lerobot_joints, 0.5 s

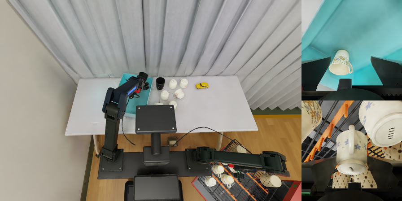R joints -100 153 48 43 -1 -1, -53 -604 -115, -5 -47 -88, 99 -15 3, 58. L joints -22 127 90 -39 -13 -52, 451 119 110, 31 14 -94, -54 84 -5, 81. Camera -84 23 993, 47 0 -88, 0 -100 0
{"right_j1.pos": -100.2, "right_j2.pos": 153.4, "right_j3.pos": 47.6, "right_j4.pos": 42.9, "right_j5.pos": -0.7, "right_j6.pos": -0.9, "right_grip.pos": 68, "left_j1.pos": -22.1, "left_j2.pos": 126.7, "left_j3.pos": 89.8, "left_j4.pos": -39.4, "left_j5.pos": -13.4, "left_j6.pos": -52.0, "left_grip.pos": 96}

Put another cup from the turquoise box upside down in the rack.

{"right_j1.pos": -100.1, "right_j2.pos": 156.3, "right_j3.pos": 48.9, "right_j4.pos": 45.7, "right_j5.pos": 1.4, "right_j6.pos": -0.7, "right_grip.pos": 20, "left_j1.pos": -22.5, "left_j2.pos": 126.7, "left_j3.pos": 89.5, "left_j4.pos": -41.5, "left_j5.pos": -15.4, "left_j6.pos": -53.4, "left_grip.pos": 95}
